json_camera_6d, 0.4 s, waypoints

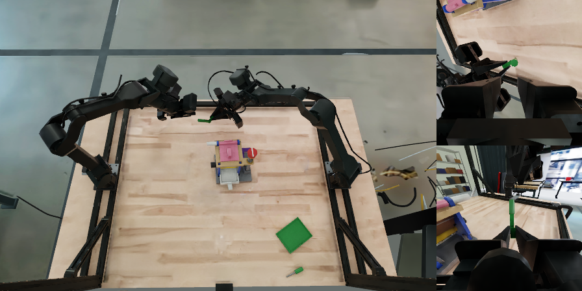R -21 -114 1062, -84 54 2, -49 -79 37, 8. L -103 -118 981, 65 21 73, -76 12 64, 21. Camera 1027, 1 -42 -91
{"right": {"position": [-0.021, -0.114, 1.062], "rotation": [-0.217, -0.296, -0.930, -0.495, -0.788, 0.366], "gripper": 0.008}, "left": {"position": [-0.103, -0.118, 0.981], "rotation": [-0.047, 0.969, -0.242, -0.758, 0.124, 0.641], "gripper": 0.021}}

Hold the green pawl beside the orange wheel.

{"right": {"position": [-0.021, -0.114, 1.062], "rotation": [-0.218, -0.296, -0.930, -0.495, -0.788, 0.367], "gripper": 0.000}, "left": {"position": [-0.099, -0.113, 0.961], "rotation": [0.015, 0.978, 0.210, -0.771, -0.122, 0.625], "gripper": 0.026}}
